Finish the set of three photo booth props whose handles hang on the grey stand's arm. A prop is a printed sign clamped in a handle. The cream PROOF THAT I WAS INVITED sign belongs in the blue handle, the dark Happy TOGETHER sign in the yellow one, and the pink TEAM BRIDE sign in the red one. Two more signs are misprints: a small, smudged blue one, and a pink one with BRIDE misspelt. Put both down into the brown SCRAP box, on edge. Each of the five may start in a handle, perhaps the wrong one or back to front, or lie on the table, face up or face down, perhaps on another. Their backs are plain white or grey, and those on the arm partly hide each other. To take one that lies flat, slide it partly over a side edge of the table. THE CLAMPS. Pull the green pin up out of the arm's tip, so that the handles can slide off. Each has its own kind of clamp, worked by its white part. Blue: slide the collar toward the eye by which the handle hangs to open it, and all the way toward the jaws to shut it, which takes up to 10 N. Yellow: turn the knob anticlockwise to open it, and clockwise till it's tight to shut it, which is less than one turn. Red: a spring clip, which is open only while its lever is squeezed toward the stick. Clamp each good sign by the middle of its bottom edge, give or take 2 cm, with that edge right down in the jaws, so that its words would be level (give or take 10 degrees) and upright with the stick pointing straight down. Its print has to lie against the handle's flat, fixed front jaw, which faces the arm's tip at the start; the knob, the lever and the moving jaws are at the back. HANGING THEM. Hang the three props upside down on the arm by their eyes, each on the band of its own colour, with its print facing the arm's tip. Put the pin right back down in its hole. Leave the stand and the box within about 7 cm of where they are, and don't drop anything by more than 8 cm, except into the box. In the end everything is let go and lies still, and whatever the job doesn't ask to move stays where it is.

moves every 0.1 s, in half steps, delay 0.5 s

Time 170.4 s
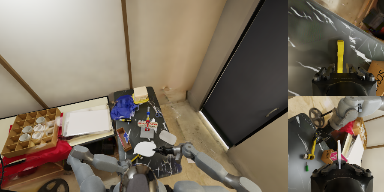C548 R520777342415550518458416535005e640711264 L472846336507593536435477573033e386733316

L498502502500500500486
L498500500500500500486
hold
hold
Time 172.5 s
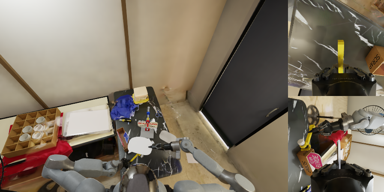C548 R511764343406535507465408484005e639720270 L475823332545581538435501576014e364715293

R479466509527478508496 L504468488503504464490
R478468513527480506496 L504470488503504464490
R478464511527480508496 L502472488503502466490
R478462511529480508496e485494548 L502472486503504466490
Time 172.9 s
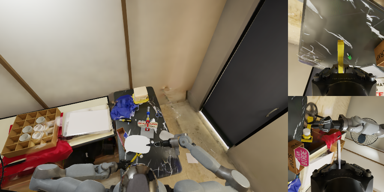C548 R506757345404529499474412461005e637724277 L478815328567564538440517578014e359710279

R478464513529480508496e487484551 L506470485503506464490
R480466511527480508496 L506472489505504464490e507534511
R478466513527480508496 L506472487505504466490e503552480
R478466513527480508496 L506470489505504466490
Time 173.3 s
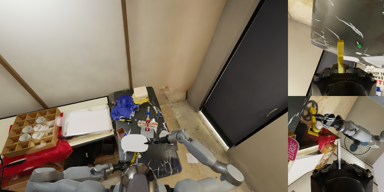C548 R502750345404525489486421440005e634726285 L480807326583542537449530580014e358710276

R478470511525482508496e481480548 L505466493505504464490
R482474510523484505496e484474542 L505462493504502460490e514590413
R489490505518488503496 L501464496503500464490e518580428
R492496501512494504496 L496470499504500470490e518562448
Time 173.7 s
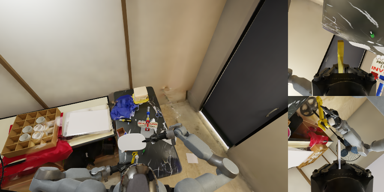C548 R498743347405523479501435424005e631725295 L482800322592518535461540583014e359716276

R496504499506496501496 L495480503503500480490
R498504498e501484504 L499484508501500490490
R498506498e504480503 L501486506
R500508500 L501484508e503506476
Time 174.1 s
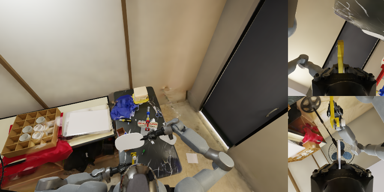C548 R494738348407523471514449415005e627723303 L484793319595494531475546585014e361729266

R500506498 L499482508502500498490e504510470
R500504498 L501482506
R501506496 L501484504501500496490
R500506498 L501484504
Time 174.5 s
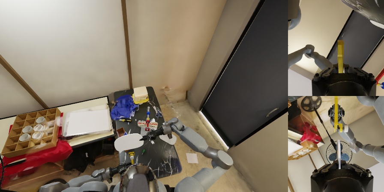C548 R493739347408523469517453414005e626722305 L483789319594482531481548586014e363736260

Re504488501 L501490504e504508484
Re502488500 L502494502e504510484
L502494502
L502496500
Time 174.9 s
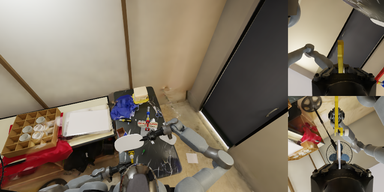C548 R493740346408523469517453414005e627721305 L483787320593482530482548586014e363737256

L502496500
L502496500
L502496500
hold
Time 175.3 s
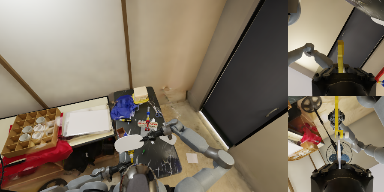C548 R493741346408523469517453414005e627720305 L483786320593481531482548586014e363737254

hold
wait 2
R502506500
R504510501500502502496
R506514501
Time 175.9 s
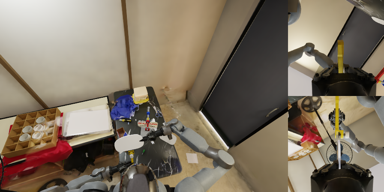C548 R493741346408523469517453413005e627720305 L483785320593480530482548586014e364737254

R504514499
R502508498
R503510496
R503512494
R501514492
R499512492
R499512492
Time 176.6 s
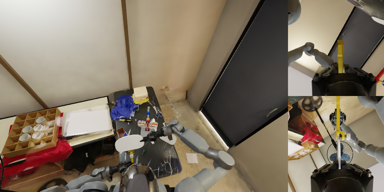C548 R494743346407522470517453413005e627721304 L483785320593480530482548586014e364737254

R501512492
R501508494
R501504496
hold
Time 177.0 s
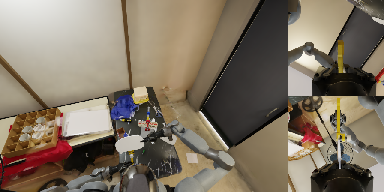C548 R494744346407522470517453413005e628721303 L483785320593480530482548586014e364737254

hold
hold
R500502498
R500504498
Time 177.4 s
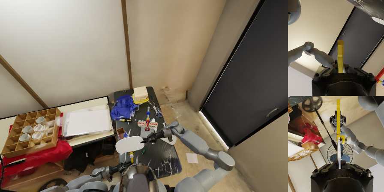C548 R494746345407522470517453413005e628721302 L483785320593480530482548586014e364737254

R500504498
R500504498
R500504498
R500504498
hold
R500502500
R500504500
R500504498
R500504498
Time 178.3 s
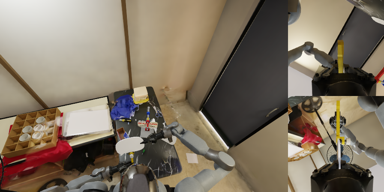C548 R494747344407522470517453413005e628722302 L483785320593480530482548586014e364737254

hold
R500502500
R500504500
R500504498
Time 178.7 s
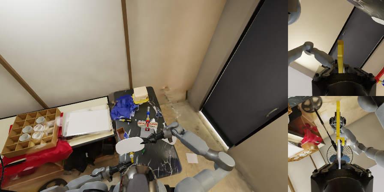C548 R495748344407522470517453413005e628722302 L483785320593480530482548586014e364737254

R500504498
hold
R500504500
hold
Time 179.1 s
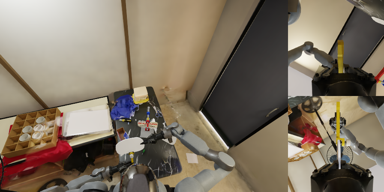C548 R495748343407522470517453413005e628722302 L483785320593480530482548586014e364737254

R500504498
hold
R500504498
R500506498
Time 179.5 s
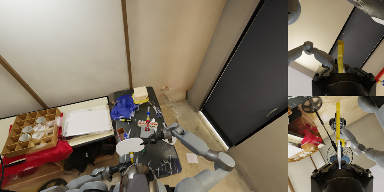C548 R495749343407522470517453413005e628722301 L483785320593480530482548586014e364737254

R500506498
R500500500
hold
hold
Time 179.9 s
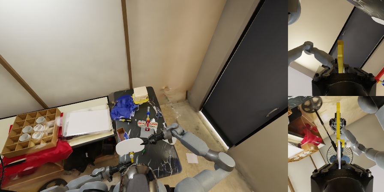C548 R495749343407522470517453413005e628722301 L483785320593480530482548586014e364737254

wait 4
R500502500500500500540
R500502500500500500540
R500500500500500502540
R500498500500500502525
R500498500500500500512
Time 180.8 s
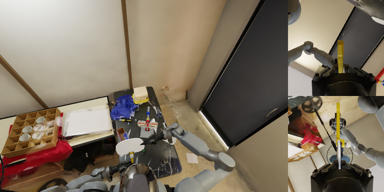C548 R495749343407522470517453413005e628722301 L483785320593480530482548586014e364737254

R500498500500500500505
hold
hold
hold
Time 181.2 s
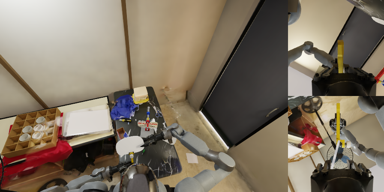C548 R495750343407522470517453413048e628722301 L483785320593480530482548586014e364737254

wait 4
R527492510
R556486518
R570488530
R547492523 Le508514475
R532478533506510499491 Le510516469
R530460543508514499491
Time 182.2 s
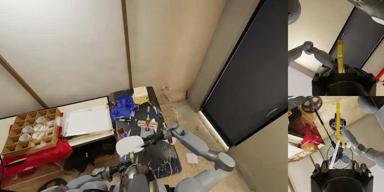C548 R495749342407522469518453414056e629722301 L483785320593480530482548586014e364737254

R530454543508514499493
R518452543510518497500 L484492524502490500490
R507448548512520498500 L471480550504480501490e503500462
R504442543512520498500 L465474562506476503490e504500456
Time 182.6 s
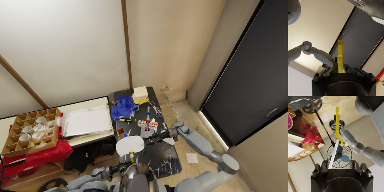C548 R506746346407522471516453413055e631719297 L483785321593480530482548586014e364738252

R502462529508514497500 L476480541504482503490
R494468525508514497500 L476480539504484503490
R485468534510518497500 L471478550504480503490e509506465
R482462538512518498500 L465472562506476503490e515514454
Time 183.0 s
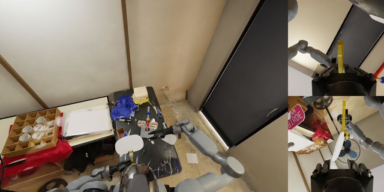C548 R510737356404524483505459409047e634716293 L481784324592480535478547585014e364738250

R489474523508512497500 L474480541504482501490
R477484521508512497500 L474480541504484501490
R464488529510518497500 L468478552504478503490e520522460
R454484526510518497500 L463472561506476503490e529530450
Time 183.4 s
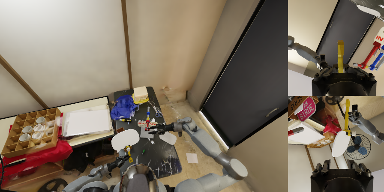C548 R509729363404527498493465406047e635713291 L476780334586480547465544583014e365737246

R466488513508510497500 L474482539504484503490
R458498512508510497500 L474482543504482503490
R444506524511516495500 L472480553504478503490e538540459
R427506518511516495500 L469472562506476503490e549554452
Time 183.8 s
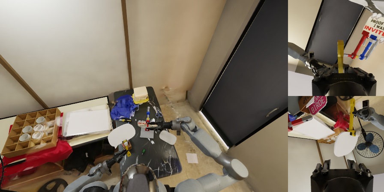C548 R506725371405528512480472406047e635713291 L470775344579479558454542578014e366739241

R451502507506510499500 L472482540504482503490
R451506505506508499500 L478484537503484505490
R444510522509516495500 L481482550501480504490e543544480
R427512516511516495500 L481474560504476503490e553556481
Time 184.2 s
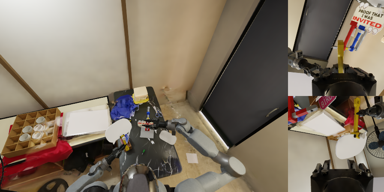C548 R498723376408529525468480407047e633714295 L466771354571478567443539572014e370744235

R449506507506510499500 L480482542504482503490
R474506496 L494486544501484504490
R496502499 L504488557499478506490e549554509
L508478558501478504490e557558512
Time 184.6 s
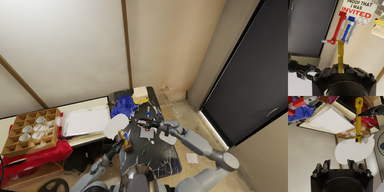C548 R487724381412530537458486410047e628716303 L463767364562477575434536566014e377752231

L499486532502486502490
Re502488500 L500494526500490502490
Re502488500 L504500531497488504490
L506496529499488504490
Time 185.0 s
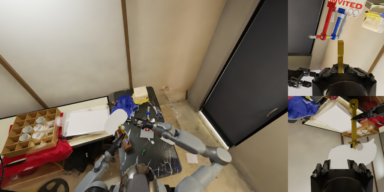C548 R479725383415529543452490413047e623719310 L462762375552477582425533557014e385761232

L503498523500490502490
L497502520500492502490
L493506517497492504490
L492510515497492504490
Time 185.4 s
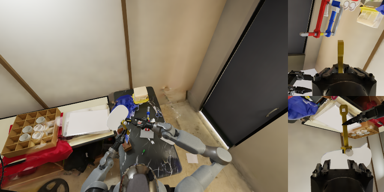C548 R479725382415529543452490413047e623718310 L466759383545476586420532550014e392769236

L492506511498494502490
L490508511498494502490
L488510510497494504490
L490510511497494504490
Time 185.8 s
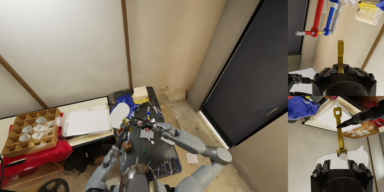C548 R479725383415529543452490413047e624718310 L469756387541476588417531547014e397774239

L486510510498494502490
L485512506
L481514503
L482512501
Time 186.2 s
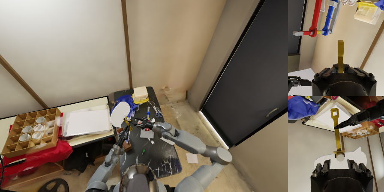C548 R479725383415529543452490413047e624717310 L471756389539476589416530545014e399776241

L484512502
L488508502
L492506501
L496504499
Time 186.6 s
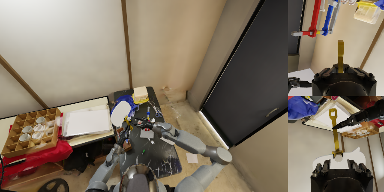C548 R479725383415529543452490413047e624717310 L471755391538476589416530544014e400777242

hold
hold
hold
hold
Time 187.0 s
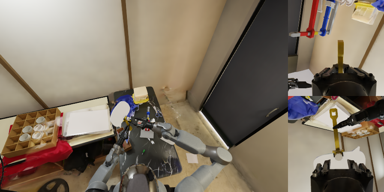C548 R479725383415529543452490413047e624717310 L469756391537477590415530543014e400777241

R482506510
R469510516502498498500
R467512518
R473510516
R480508513
R484506510
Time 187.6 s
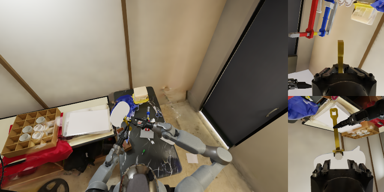C548 R479726383415529543452490413047e623717311 L469757391537477590415530543014e400777241

R488506510
R489506508
R489506508
R489506508
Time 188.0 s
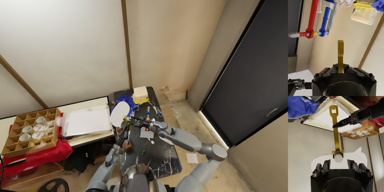C548 R473727385414529543453491412047e619719316 L469757391537477590415530543014e401777241

R491506509
R493506507
R495504505500502500460
R497502504500502500460
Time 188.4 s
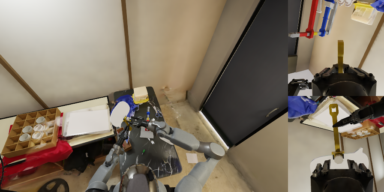C548 R470728387414529543453491412047e617719318 L469757391537477590415530543014e401777241

R500502500500500500465
R500500500500500500475
R500500502500500500475
R500502502500500500475
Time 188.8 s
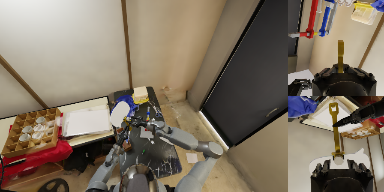C548 R469729388415529543453491412042e615720320 L469757391537477590415530543014e401777241

hold
hold
hold
hold
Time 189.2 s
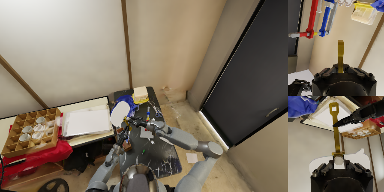C548 R468729388415529543453491412026e615721320 L469757391537477590415530542014e401777241

R500500500463512517490
R500500500428524536490
R500500500419528541490
R500500500417530543490 L502498500
R500498500417530543490e482554495
R502498500419528543490e479556493 L502498498
R500500500419528543490
R500500502417528543490
R500500502417528543490 L502498498
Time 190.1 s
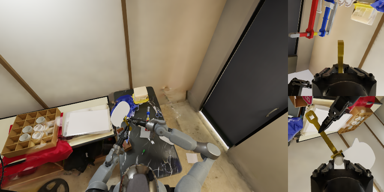C548 R468729388415529543449440439026e613727320 L469757391537477590415530543014e401777241

R502500502417528543490 L504498499
R502500502417530543490e457568488 L504498499
R502502502415530542490e447576486
R500500500415528542490
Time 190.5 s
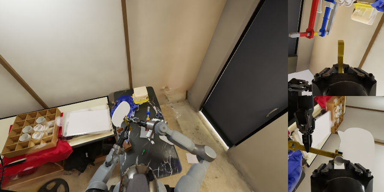C548 R468729388415529543468405499026e609737319 L469757391537477590415530543014e401777241

R500500500417528543490 L502498498
R500500500417528545490
R500502498415530544490 L502498498
R508510501403534543490e588388519 L506504499
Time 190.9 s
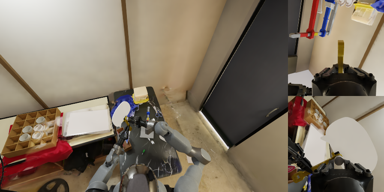C548 R468729388415529544503420560026e603748317 L470757390537477590415530542014e401777241

R500500500500500500490 L500500500500500500490
R500500500500500500490 L500500500
R500500498485504506490
R498498498493502505490
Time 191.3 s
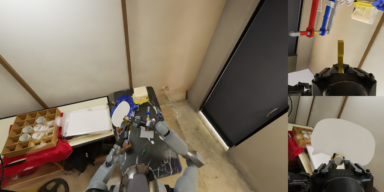C548 R467728388414527543534467588026e597755315 L469756390536476590415530542014e401777241

R498500498
R498500498500500500519
R498500498500500500519
R498498498500500500517
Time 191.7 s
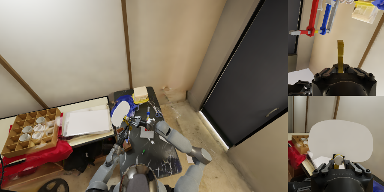C548 R467727388414526543539482590026e605746317 L470755390536476590415530542014e401777241

R498498498500498500506
hold
hold
hold
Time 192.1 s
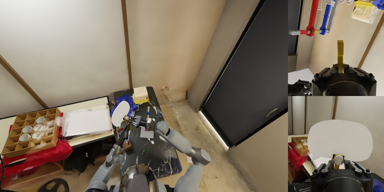C548 R467727388414526543540484590033e604747317 L470755390536476590415530542014e401777241

hold
hold
hold
hold
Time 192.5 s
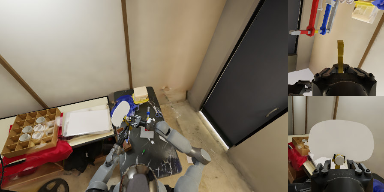C548 R467727387413526543539484590044e605747316 L470755390536476590415530542014e401777241

hold
R528494488
R554486475
R564480473
R560504488499498496488e565446467 L500500498489502492490
R560526507495494491488e563432473 L499500494478504485490
R552532520495496491491 L497490493484502488490
R549530523495496493500 L497488493484502488490
R553538522493494491500e528458486 L497494493476502484490
R549532525495498491500e526456488 L499488492482502487490
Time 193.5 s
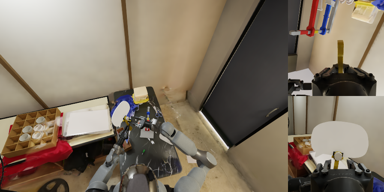C548 R477725383413526542539484591043e612744311 L470756390536478590415532542014e401777240

R551532523495496491500 L499486492484504488490
R554536520495492491500 L497494493478504485490
R551532525495498491500 L497490493484502488490
R549532523495498491500 L499488492484502488490
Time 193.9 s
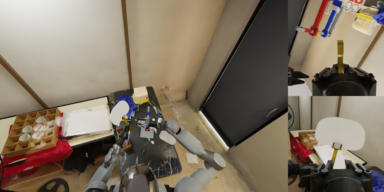C548 R487731385412532536533486593033e621734307 L469757389536489592420547537014e400776239

R553536522493494491500 L499494494476504482490
R549532525495496493500 L499488496482502485490
R547532525495496493500 L497486495484502488490
R551540522493494491500e501480506 L499492492476504484490
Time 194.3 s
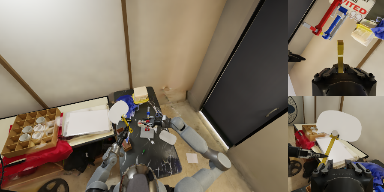C548 R497738389413539531528487595033e625728305 L469756388538499592426560531014e400775238

R543530522495496491500e501480506 L497488495484502488490
R543532522495496491500 L499484494484502488490
R548540521493492491500 L499494492474504482490
R534532519495496493500 L497486495486502488490e497502520
